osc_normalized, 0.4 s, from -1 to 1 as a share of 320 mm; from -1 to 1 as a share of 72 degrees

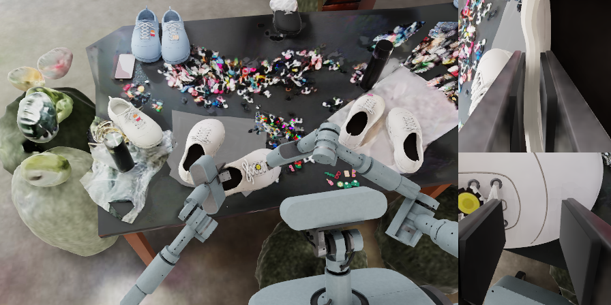R 556 -47 170, 24 30 -92, 27 -93 -24, 35. L 582 124 143, 69 -38 -62, -71 -19 -67, 8. Camera 4 190 1244, 50 -8 -86, -16 -99 0

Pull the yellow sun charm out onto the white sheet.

[-0.024, 0.073, 0.058, 0.030, -0.021, 0.028, 0.20, 0.000, 0.000, 0.000, 0.000, 0.000, 0.000, 1.00]
